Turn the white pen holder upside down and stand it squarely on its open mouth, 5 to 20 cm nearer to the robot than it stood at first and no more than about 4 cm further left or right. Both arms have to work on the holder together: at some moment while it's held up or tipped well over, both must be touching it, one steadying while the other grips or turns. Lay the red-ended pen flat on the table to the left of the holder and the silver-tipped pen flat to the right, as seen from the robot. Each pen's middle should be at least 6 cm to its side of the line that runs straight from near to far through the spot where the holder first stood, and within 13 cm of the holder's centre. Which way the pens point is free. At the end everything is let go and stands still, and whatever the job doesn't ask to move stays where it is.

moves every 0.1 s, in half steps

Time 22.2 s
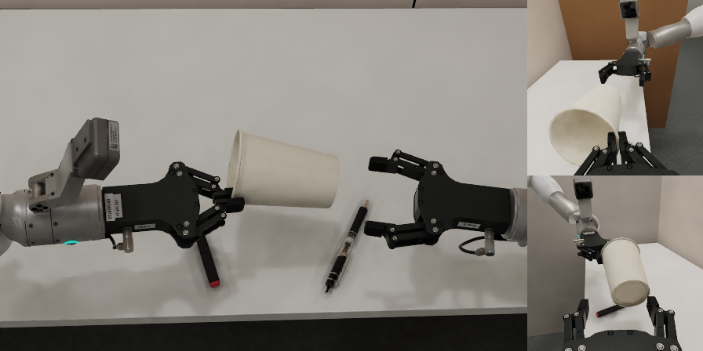C559 R527668347401497514513501599071e608647263 L495668345597515517516502401004e382614289

R486494507502494506500 L489500491499500484496
R488496505502494506500 L491494491501502482496
R488496505502496504500 L491500489501502482496
R490496503500496504500e495492518 L493500488501502484496
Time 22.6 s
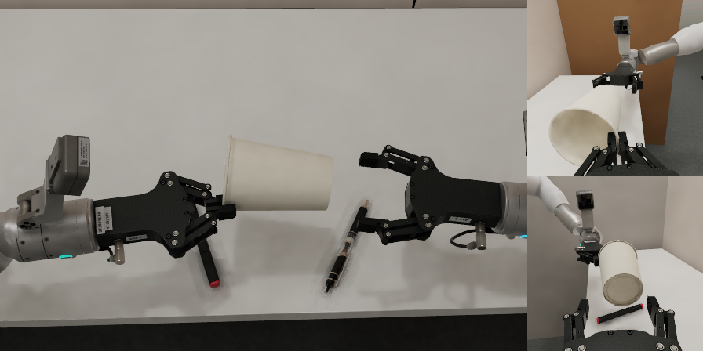C559 R525667347401493510510500600071e605649266 L493666343599503515515500401004e382618288

R490494503500496504500e495488520 L495500488501502484496
R490498503502494502500 L495498490501502484496
R492498503 L498502494499502492496
R496498502
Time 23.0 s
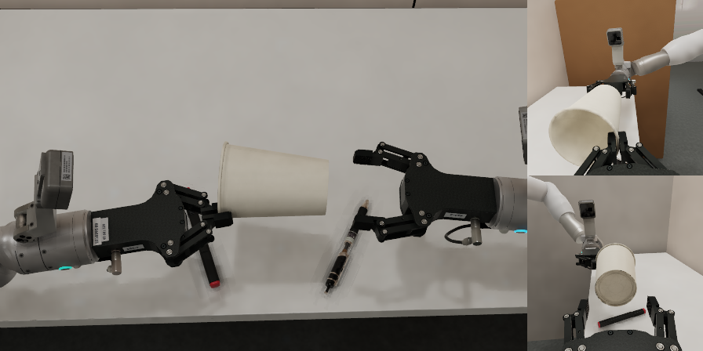C559 R524666347401492507507499600071e604647269 L493666341599495514514500401004e383621289

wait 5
R496502500
R494502498500502502500
R486504499
R482506497498504502500
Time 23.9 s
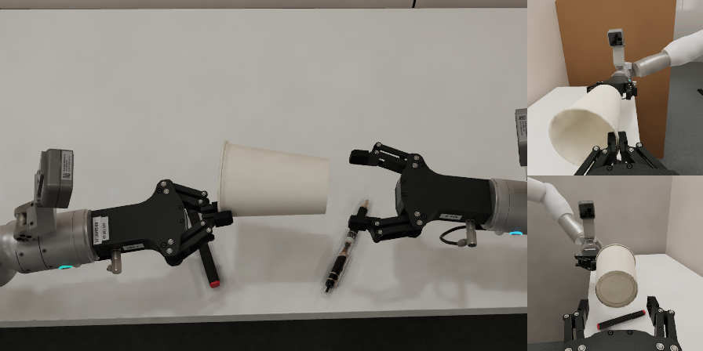C559 R522666348401490508508499600071e604648269 L493666341599495514514500401004e383621289

R468504500
R460504499
R470500500e499494510
R476500500e499492510
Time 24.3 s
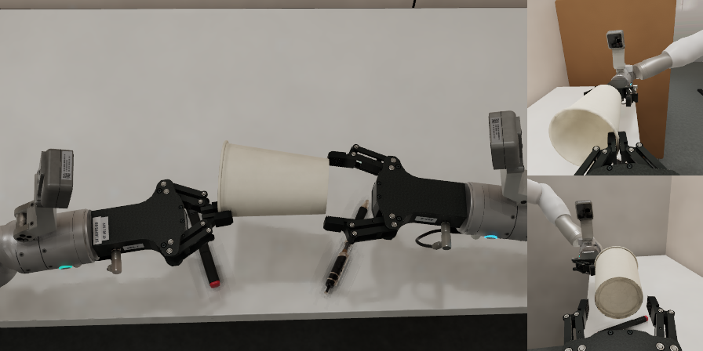C559 R516667347401490509509500600071e603648269 L493666341599495514514500401004e383621289

R478500502
R478500502
R480500501
R482500501
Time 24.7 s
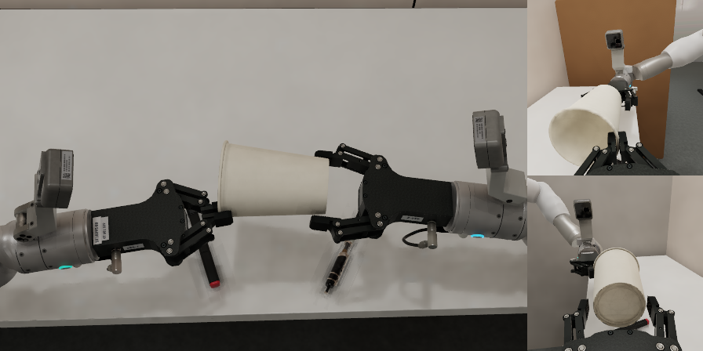C559 R512667348401490509509500600071e602648270 L493666341599495514514500401004e383621289

R488500501
R488500501
R486500503
R484500501
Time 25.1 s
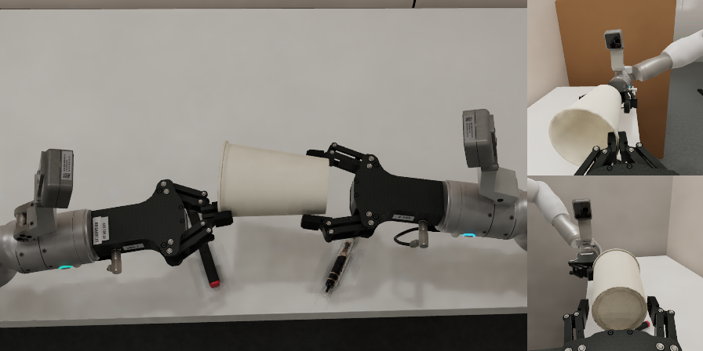C559 R510667348401490509509500600071e602648271 L493666341599495514514500401004e383621289

R490500501500500500460e501492508
R496500500500500500460e502490506
R498502500500500500460
R498500500500500500460
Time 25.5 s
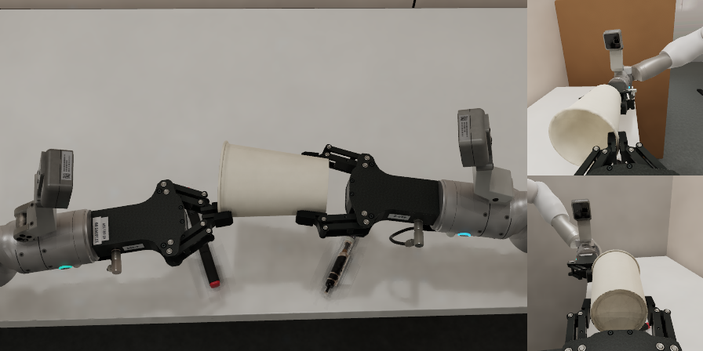C559 R509667348401490509509500600064e602648272 L493666341599495513513500401004e383621289

R500500498500500500460
R500502498
R498500500
R498500500
hold
L500500500500500500518
L500500500500500500518
L500500500500500500515
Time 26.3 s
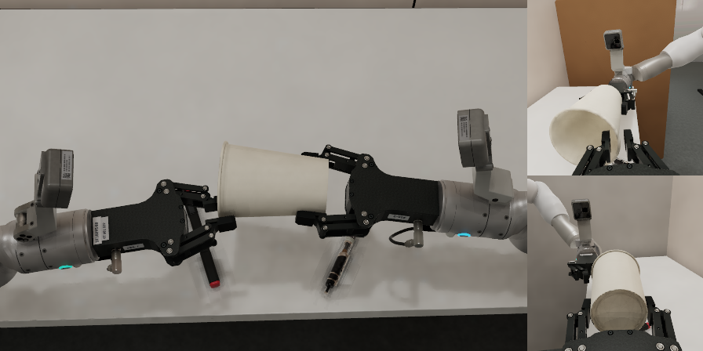C559 R509667348401490509509500600064e602648272 L493666341599495514514500401019e383621289

hold
hold
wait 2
L482500499
L466502498
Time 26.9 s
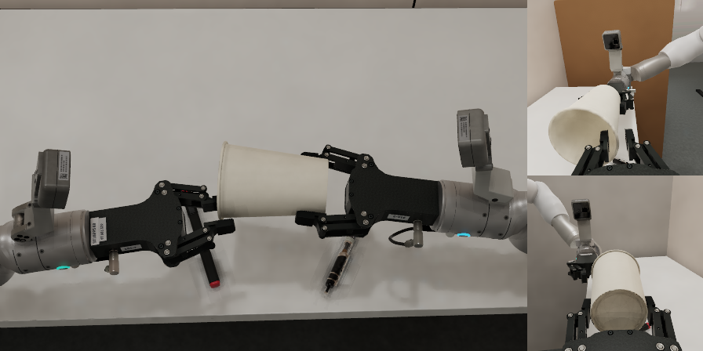C559 R509667348401490509509500600064e602648272 L491666341599495513513499401021e383621288

L440502502
R500502500500502496490 L428500501500496502500
L446500504500496504500
R500506502495504486490 L452496503498494506500
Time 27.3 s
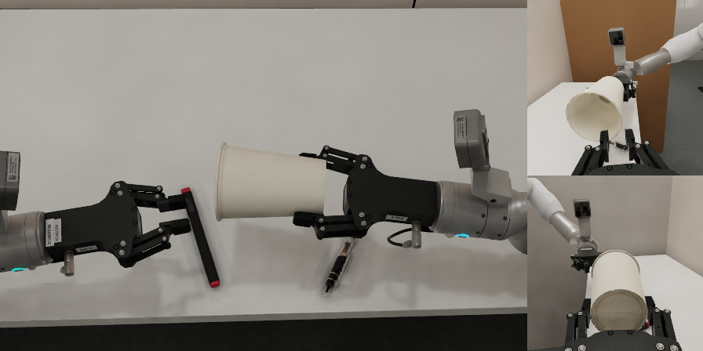C559 R509667348401493511511501599064e603646271 L480666341599497515515499401021e378619282

R498510504490506475490 L448490504499492508500
R496506502490506469490 L438488504499490508500
R494506502489506465490 L440486502499492508500
R494506502489508463490 L440488502499492508500
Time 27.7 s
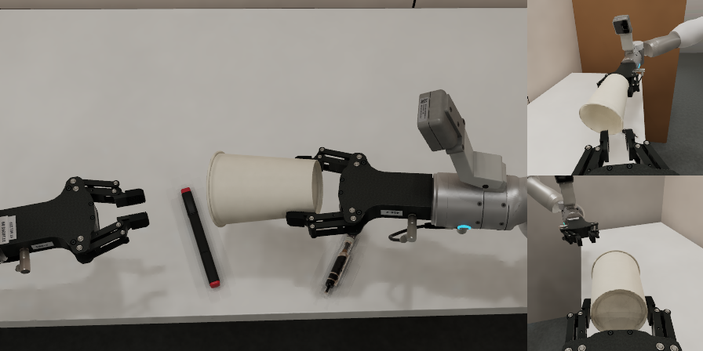C559 R507670349403517516517506598064e608640270 L468664342598503521521499402021e373614274

R494506502489508465490 L440488504499490508500
R494506500489508465490 L442488502499490510500
R494508502489508463490 L442486502499492510500
R494506502489508463490 L454488501498494506500
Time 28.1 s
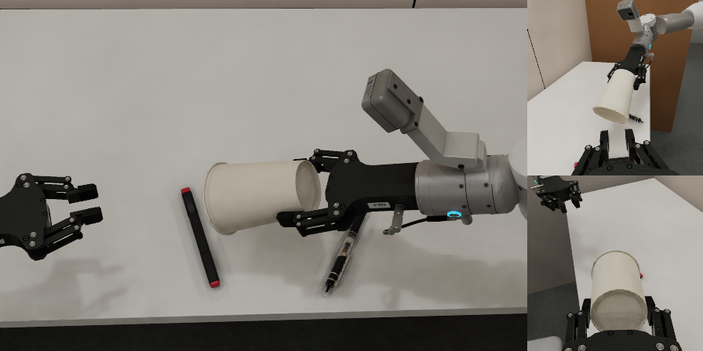C559 R506673350412544519525509596064e611633272 L457663343596510527528499404021e369611266

R494504502489508465490 L468490502500494504500
R492504503489508465490 L486494499
R490506503489506465490 L496494500
R488506505489506465490
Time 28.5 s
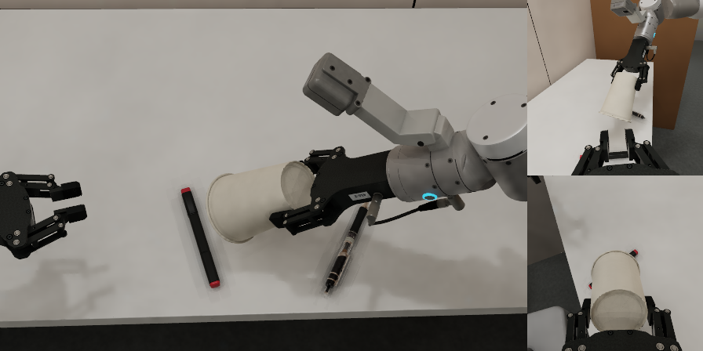C559 R505675351428566519534510594064e608628278 L454662343595511529530499404021e368610263

R490506505489508463490
R490504503487508463490
R490504503487508465490
R492512507489508465490
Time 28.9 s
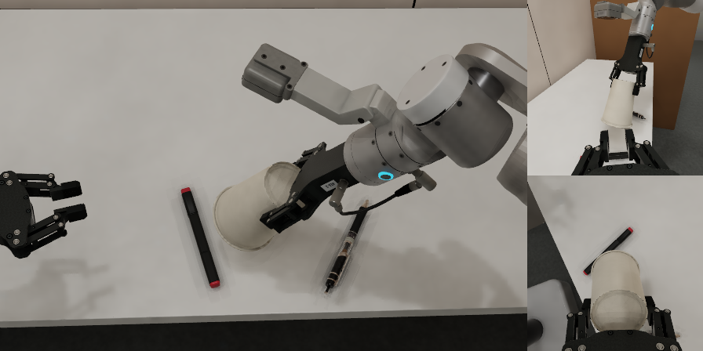C559 R504678351449585516542508590064e599623289 L454662343595511529529499404021e368610263

R492518507489508465490
R492522505487508463490e436424557
R492524505487508463490e428384557
R507526518493508458490
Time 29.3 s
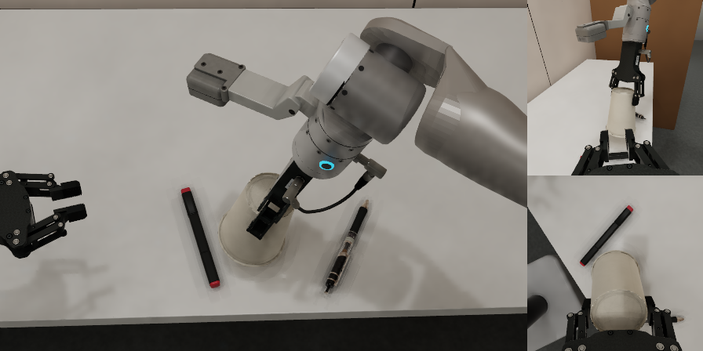C559 R501682350469595509548507587063e587612298 L454661343595511529529499404021e368610263

R507526518493508462490
R507514512496506476490
R509510509499504484490e457456509
R506514506497504490490e464466507
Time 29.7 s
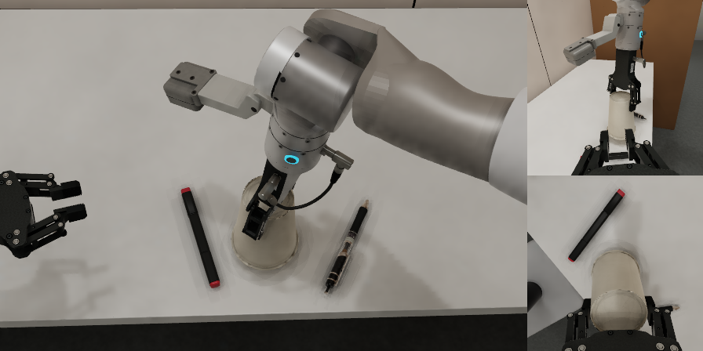C559 R502686352487599506552502585063e574600303 L454661343595511529529499404021e368610263

R502516506499502490490
R504514506497502492490
R502508502
R502510500e480472499
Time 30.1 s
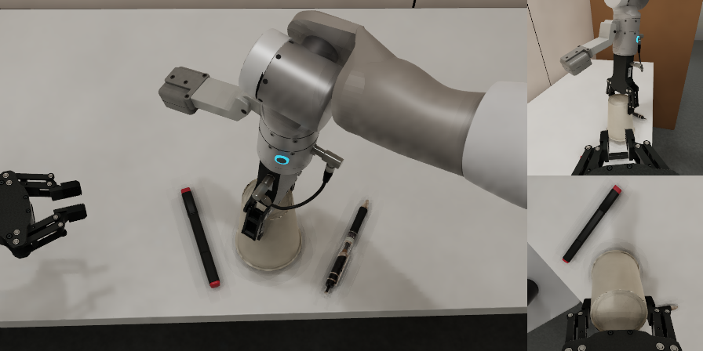C559 R501689352491600504553501585063e569597304 L454661343595511529529499404021e368610263

R502514500e478466498
R506508506
R504504504
hold
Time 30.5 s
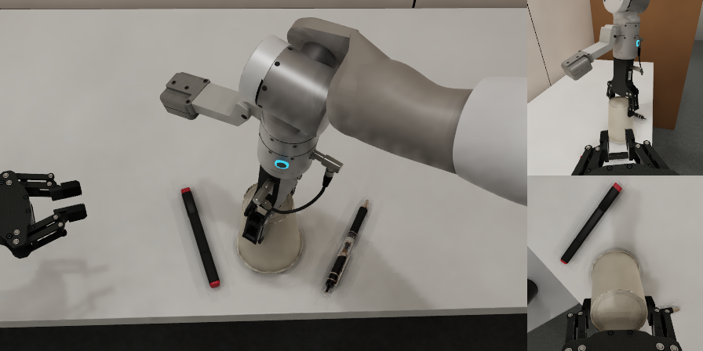C559 R502691352492600505553500585063e566594304 L454661343595511529529499404021e368610263

hold
hold
R500498500500500500514
R500498500500500500510
R500500500500500500509
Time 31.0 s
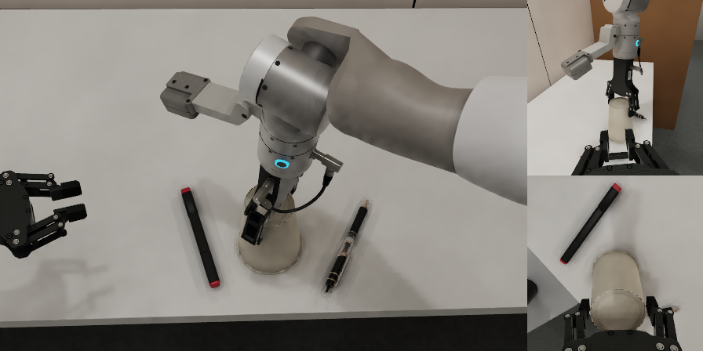C559 R502691353492600505553500585070e566593304 L454661343595511529529499404021e368610263

hold
hold
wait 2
R500486498
R500474498
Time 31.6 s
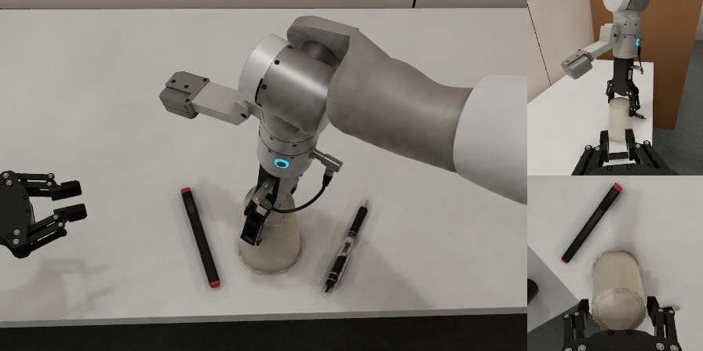C559 R502690352492600505553500585071e566592304 L454661343595511529529499404021e368610263

R508448499
R514428497e503430480
R531410492e518412467
R553402490
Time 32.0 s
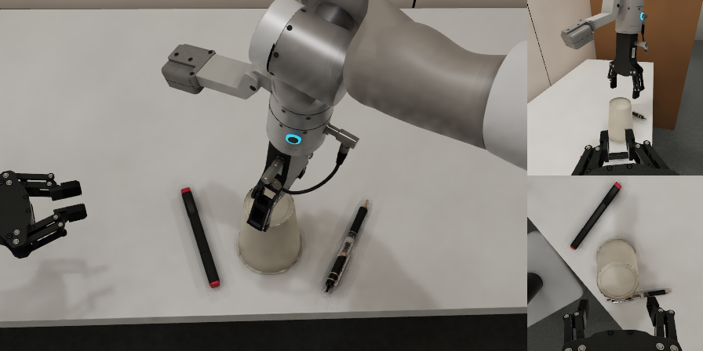C559 R506675350492600504553501585071e568581300 L454661343595511529529499404021e368610263

R549422488
R535442491
R516470493e503464480
R506488500e493474488
